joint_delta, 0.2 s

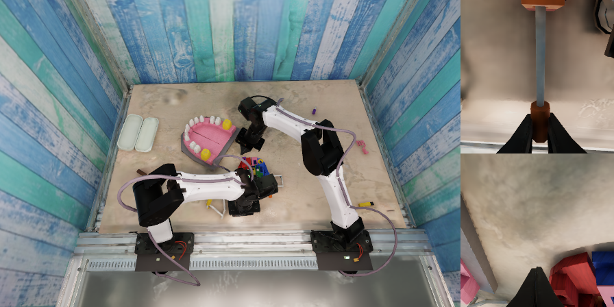R joints 36 133 110 -61 -22 62, 345 23 35, -15 35 -93, -45 -86 -25, 0. L joints -71 98 62 -53 0 -75, 101 30 36, 2 0 -100, 9 -100 1, 12. Camera -176 59 924, 50 1 -86, -1 -100 -2

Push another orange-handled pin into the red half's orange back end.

R500496478503495500500 L500500500500500500493
